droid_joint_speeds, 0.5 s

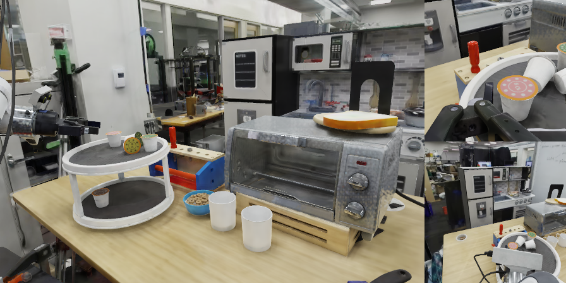R joints 52 38 8 -106 -79 91 -34, 507 345 246, 74 -64 -21, -66 -75 -2, 72. Camera -31 -427 433, 81 52 -28, 53 -85 -5

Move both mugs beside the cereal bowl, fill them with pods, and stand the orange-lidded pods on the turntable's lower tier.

[0.02, 0.00, -0.02, 0.00, 0.00, 0.01, -0.01, 0.18]
